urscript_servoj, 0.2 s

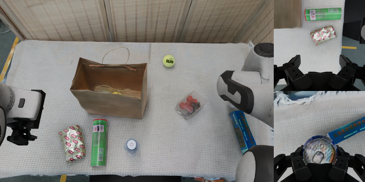R joints 7 18 -27 -124 -12 141 50, 519 -485 131, -8 -26 -96, -97 26 1, 63. L joints 16 -39 -7 -149 -5 110 57, 340 296 335, 0 0 -100, -100 0 0, 85. Camera 209 -13 906, 39 0 -92, 1 -100 1
servoj([0.1200, 0.3200, -0.4674, -2.1616, -0.2162, 2.4537, 0.8769]) # right
rq_move(66) # right
servoj([0.2846, -0.6856, -0.1246, -2.5986, -0.0826, 1.9185, 0.9926]) # left
rq_move(1) # left

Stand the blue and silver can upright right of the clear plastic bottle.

servoj([0.1210, 0.3199, -0.4669, -2.1606, -0.2153, 2.4529, 0.8807]) # right
